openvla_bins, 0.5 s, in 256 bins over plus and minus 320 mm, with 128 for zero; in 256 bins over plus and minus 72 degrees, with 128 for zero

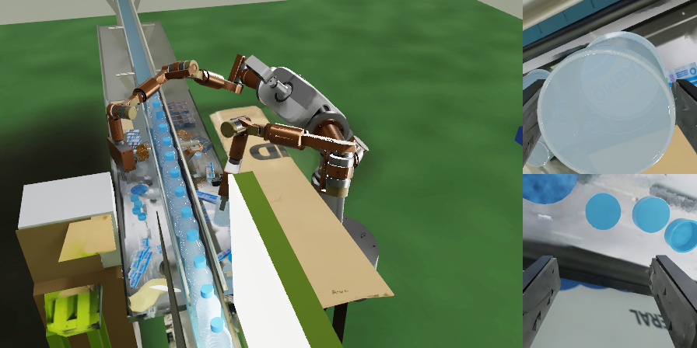R -517 16 1947, 4 86 51, 55 40 -73, 40. L -121 90 1639, -25 85 46, 9 -45 89, 51. Base. Camera 1222, 0 -83 -56

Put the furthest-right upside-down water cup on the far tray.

126 78 110 126 125 132 221 106 76 110 129 117 132 136 128 128 128
